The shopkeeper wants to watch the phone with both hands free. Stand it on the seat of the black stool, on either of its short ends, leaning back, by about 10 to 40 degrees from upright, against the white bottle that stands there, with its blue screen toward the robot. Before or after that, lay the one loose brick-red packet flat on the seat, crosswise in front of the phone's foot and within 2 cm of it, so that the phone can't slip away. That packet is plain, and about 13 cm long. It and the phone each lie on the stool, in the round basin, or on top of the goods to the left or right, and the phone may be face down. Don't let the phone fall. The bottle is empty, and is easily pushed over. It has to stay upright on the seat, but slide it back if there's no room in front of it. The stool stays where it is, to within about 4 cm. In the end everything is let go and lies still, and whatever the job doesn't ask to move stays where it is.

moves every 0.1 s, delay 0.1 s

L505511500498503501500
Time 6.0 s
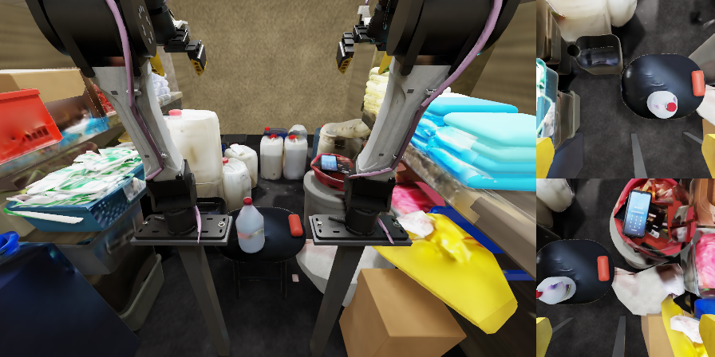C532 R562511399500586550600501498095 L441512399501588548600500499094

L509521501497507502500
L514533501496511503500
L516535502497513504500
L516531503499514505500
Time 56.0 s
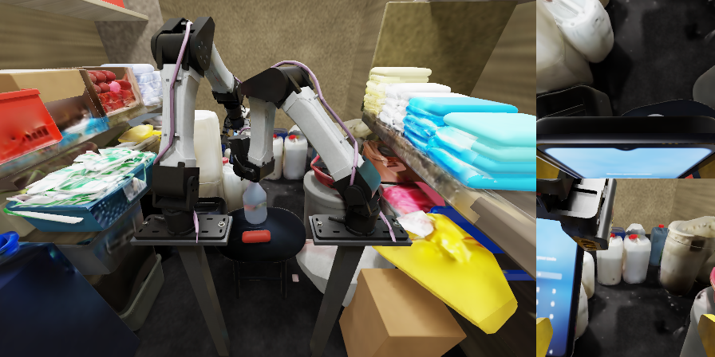C532 R490580430518511598598492483094 L470578457505583555598507481081

R534502495492498497500
R543502493490498495500
R534501496492499497500
R532503497492498497500 L500505495500499499490
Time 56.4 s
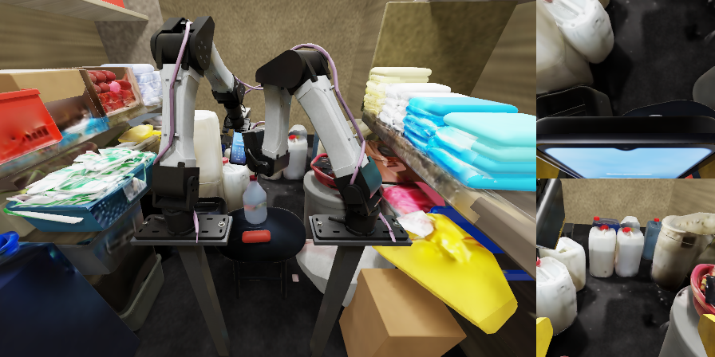C532 R502578429518517597598487484094 L470578457505583556598507481081

R533508496489497496500 L501509490
R541509493487496495500 L501513485499498499490
R534507496489497496500 L502509489
R532507495489497496500 L504511486501496498490
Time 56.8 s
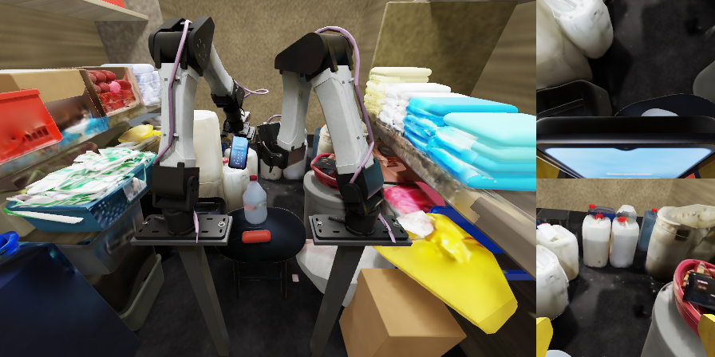C532 R514576428518524595598485486094 L469582452505584553598506481081

R532509493488496494500 L506514482503494498490
R539510489486496493500 L507520475503493498490
R533509492489497494500 L508516482503494499490
R528510492490497495500 L510517484505493500490
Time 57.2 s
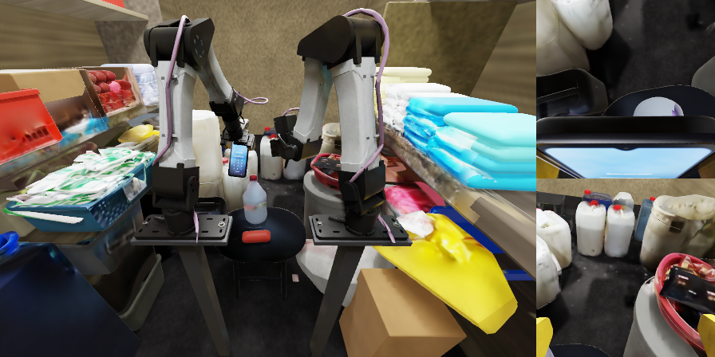C532 R526574427518531593597481488094 L470589443504585552599504485081

R525513492490497494500 L509518485508491500490
R528513490489497494500 L509523480509489500490
R524510492491498495500 L507518485507490500490
R516509494493498496500 L508519489508491500490
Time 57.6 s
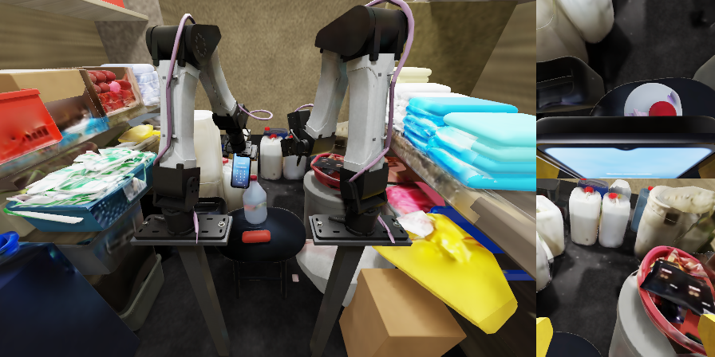C532 R535574426518537591597477490094 L472597434501584555599505491081

R510512494494498496500 L509521492509491500490
R510513494494498497500 L510531485509490500490
R509511494495499497500 L508532485505492501490
R507509495496500498500 L506539485503492501490
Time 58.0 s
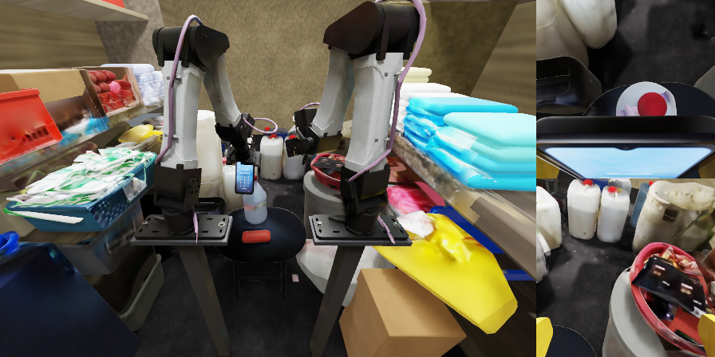C532 R537575425517539590596474493094 L476602429499579562600504496081

R502508496497500499500 L506540488504493501490
R502508496497500499500 L509544487505493501490
R502508496497500499500 L507537487503494501490
R502507496 L506538489504494500490
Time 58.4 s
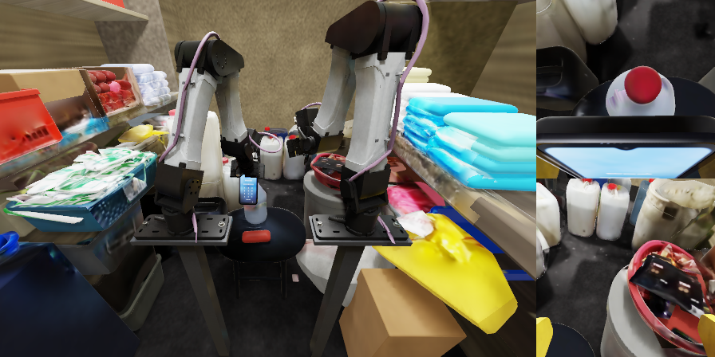C532 R537575425517540590596474494094 L479613425498578563600504499081

R502506497 L505538493506494500490
R502505497 L506544493507494500490
R502504498 L505539491504495501490
R501503499 L504532495506495500490
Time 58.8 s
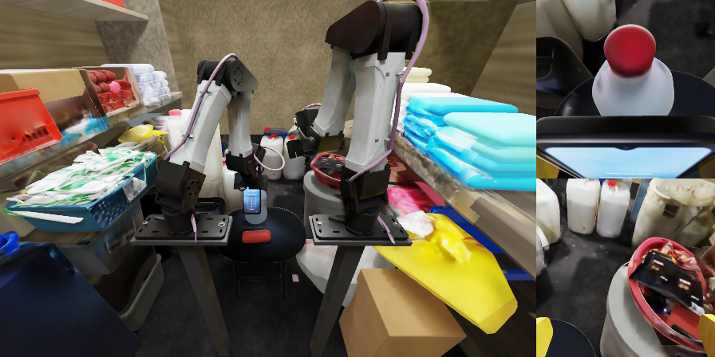C532 R538576424517541589596473494094 L482625422497576565600503501081

R501502500 L503525501508495500490
L503525502508495500490
L501525497505495501490
L499523495503495501490
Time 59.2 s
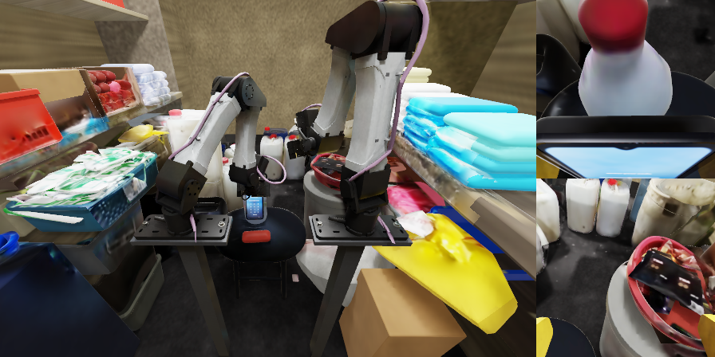C532 R538577424517542589596473494094 L484630423497572570600501503081

L497521494503496501490
L496518494502496502490
L495519492501496503490
L496519491501497503490
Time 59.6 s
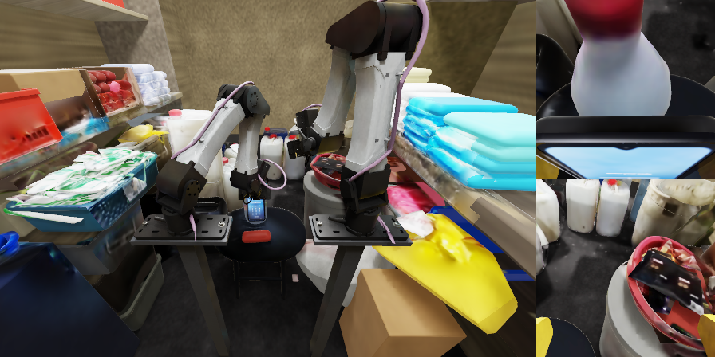C532 R538577424517542589596473494094 L485632424497569572600499505081

L496521491501497502490
L494523490500497503490
L494520490500496503490
L494516491500497503490
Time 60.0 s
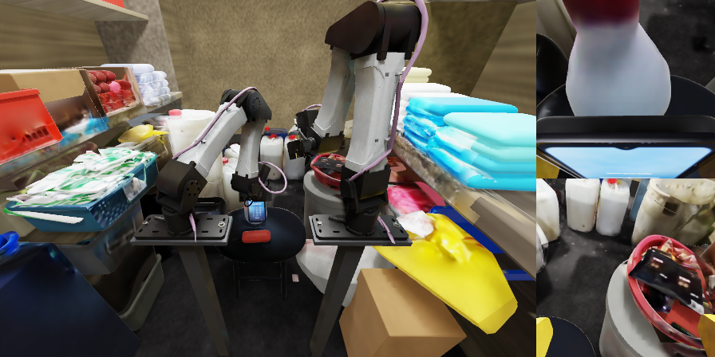C532 R538577424517542589596473494094 L485635424497568573600499505081

L494513491500497503490
L494513491499497503490
L493515490498497503490
L493515489498497503490
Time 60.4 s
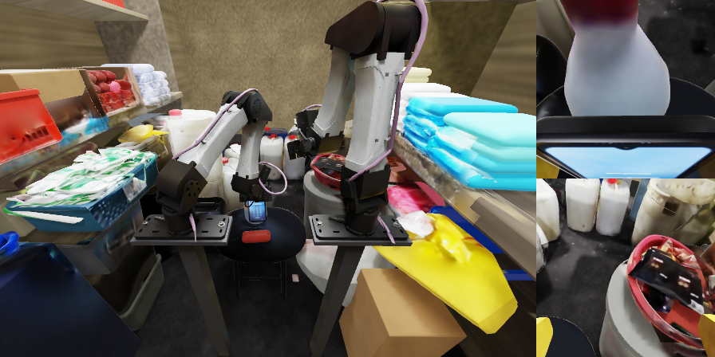C532 R538577424517542589596473494094 L485635424497567574600498506081

L493513490498498503490
L495509492498499503490
L497503497
hold
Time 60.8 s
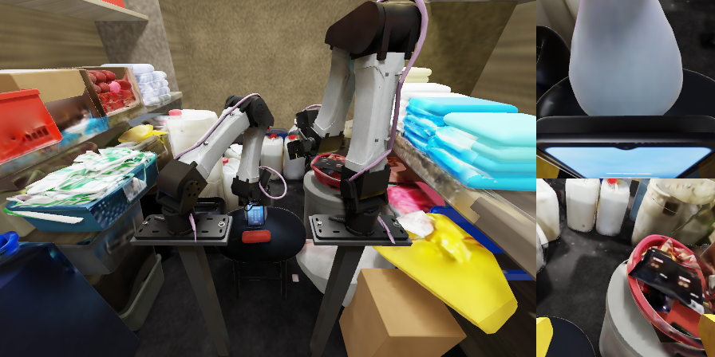C532 R538577424517542589596473494094 L484638421494568573600501508081

hold
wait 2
L500506502500500500490
L499512504501500500490
L499519506
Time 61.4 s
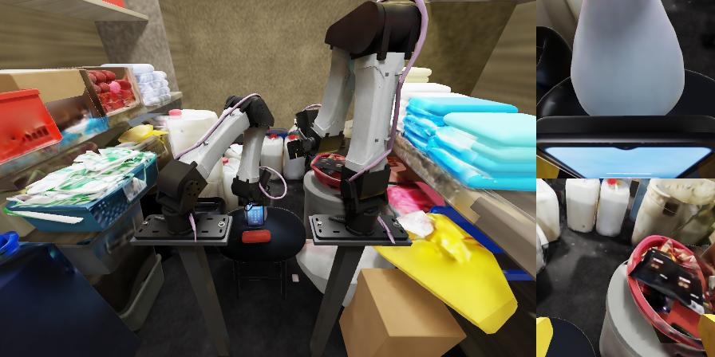C532 R538577424517542589596473494094 L484640422493568573600501508081

L498522506502499500490
L498515505
L499512505
L499509504
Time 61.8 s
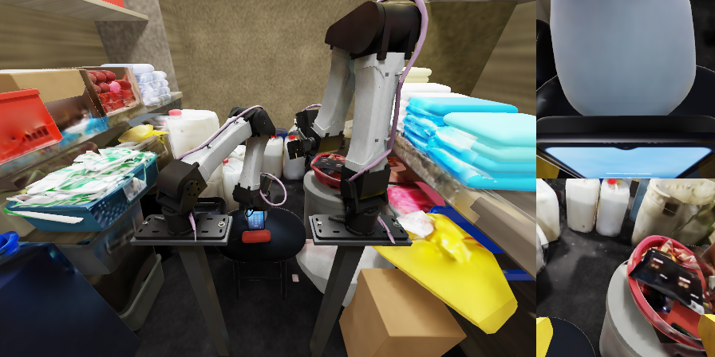C532 R538577424517542589596473494094 L484646422493568573600501508081

L499509505
L498508503
L498507502
L498507502
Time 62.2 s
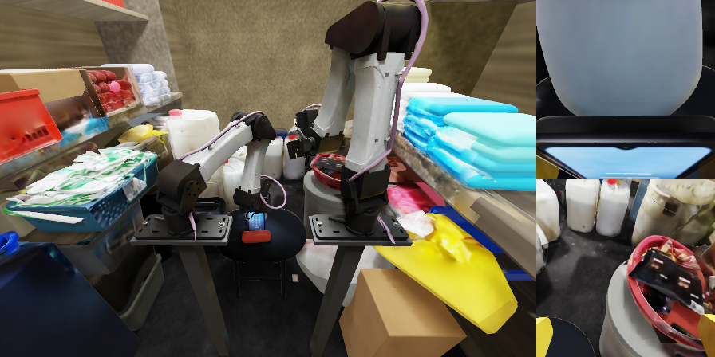C532 R538577424517542589596473494094 L484649423493567574600501508081

L498508502
L498506502
L498505501
L498504501
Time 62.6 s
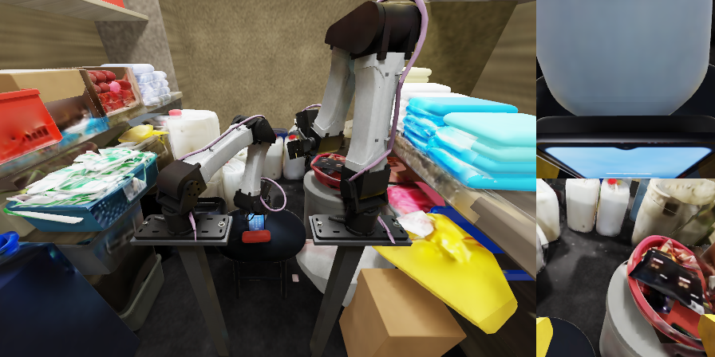C532 R538577424517542589596473494094 L484652423493567574600501508081

L498502502
L498501502
L498501502
L498501502
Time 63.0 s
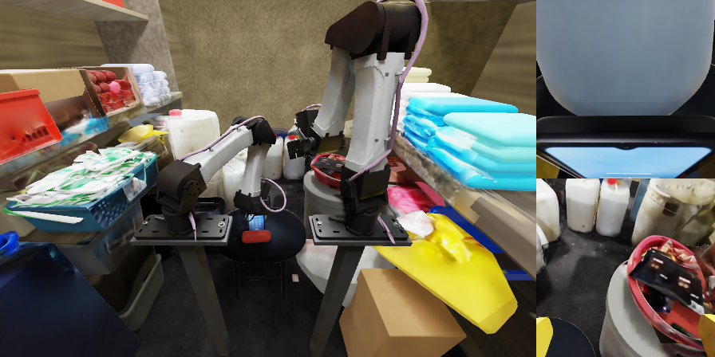C532 R538577424517542589596473494094 L484652423493567574600501508081

L498501502
L498500502
L498500502
L498500502
L498500501
L499500501
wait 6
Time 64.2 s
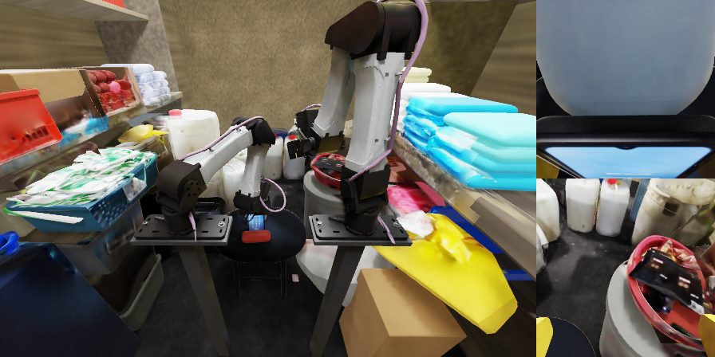C532 R538577424517542589596473494094 L484652423493567574600500509081

hold
L500500499500500501514
L500500499500500501514
L500500499500500501513
L499503496
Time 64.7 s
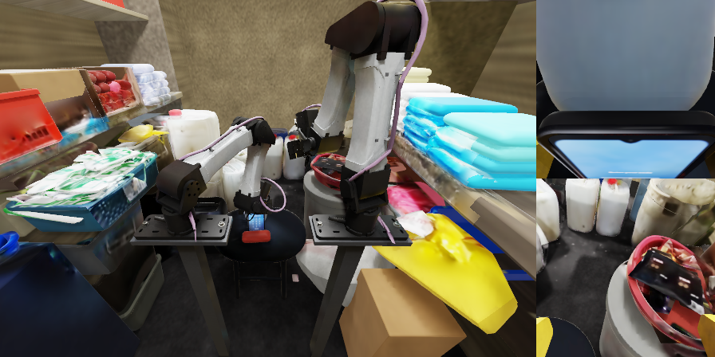C532 R538577424517542589596473494094 L484651424493565576600500509094

L500501491
L500497487497501501500
L501487482
L504475480
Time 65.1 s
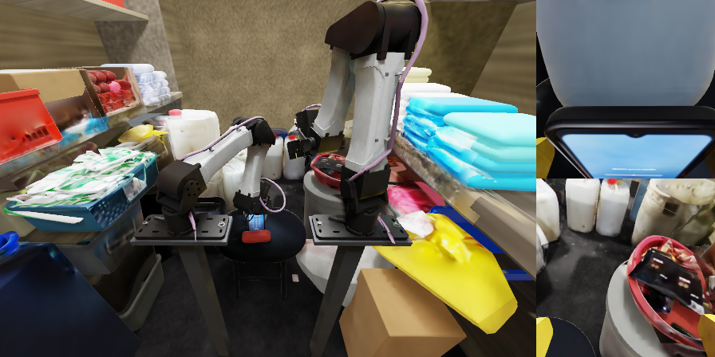C532 R538577424517542589596473494094 L482652421492567574600502509094

L509458483
L513444488503500497500
L513435493504499496500
L511434492503498496500
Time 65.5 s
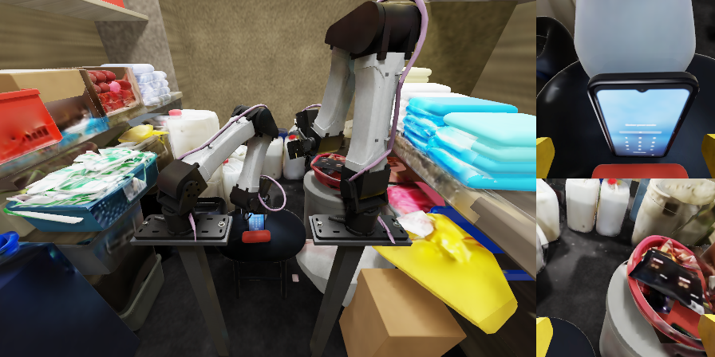C532 R538577424517542589596473494094 L483638414493567574600503507094

L506442492501498498500
L503452490
L500469490497499500500
L499481490496499501500
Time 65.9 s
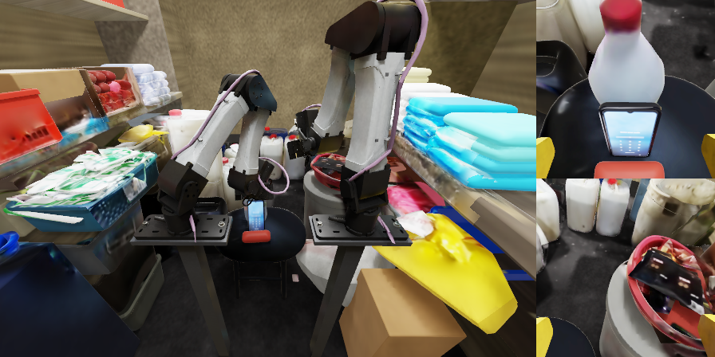C532 R538577424517542589596473494094 L485620413493564577600500509094

L499493491496500501500
L500498492496500501500
L501499494
L503497496
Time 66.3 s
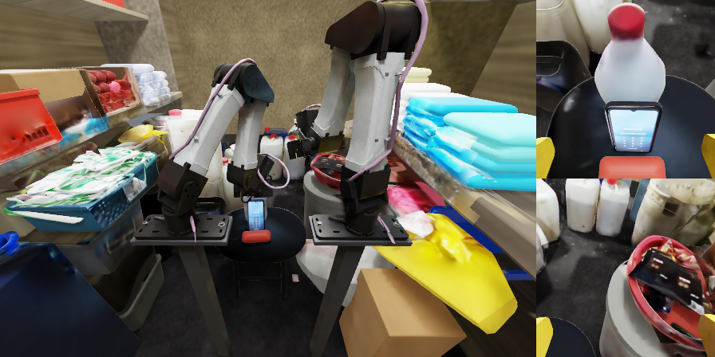C532 R538577424517542589596473494094 L484619412492566575600502509094

L503496497
L504496497
L504496498
L502498498
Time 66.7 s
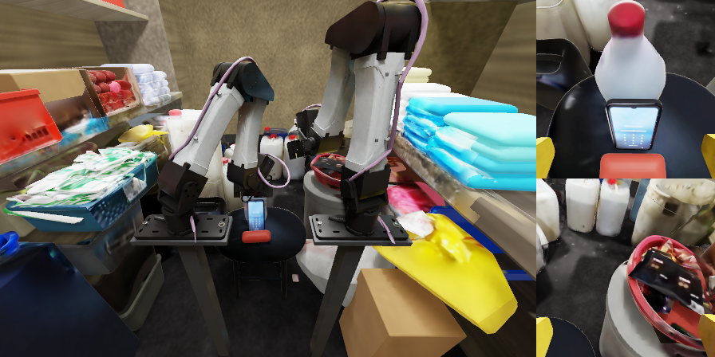C532 R538577424517542589596473494094 L484618411492566575600501509094

hold
hold
hold
hold
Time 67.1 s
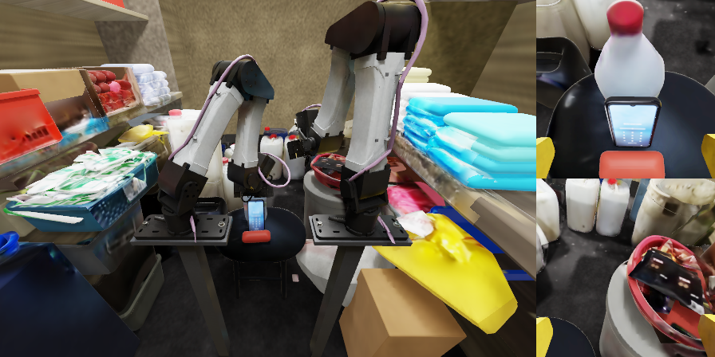C532 R538577424517542589596473494094 L484618411492567574600502509094

hold
hold
hold
hold
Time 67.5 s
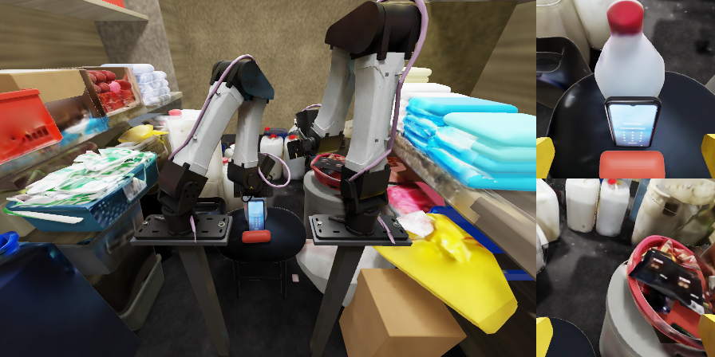C532 R538577424517542589596473494094 L484618411492567574600502509094

hold
hold
hold
hold
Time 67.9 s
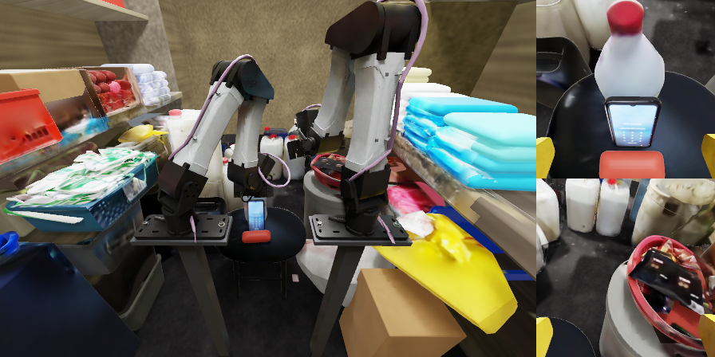C532 R538577424517542589596473494094 L484618411492567574600502509094

hold
hold
hold
hold
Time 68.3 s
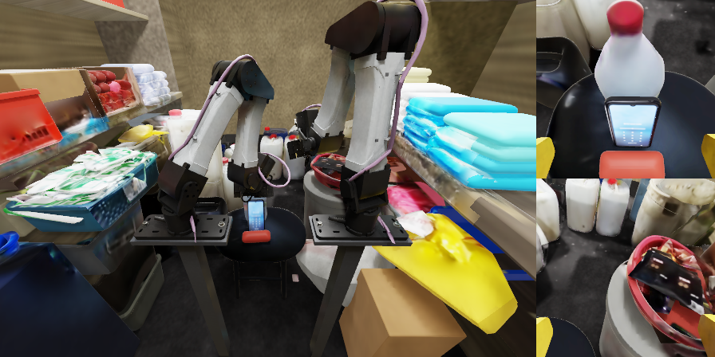C532 R538577424517542589596473494094 L484618411492567574600502509094

done
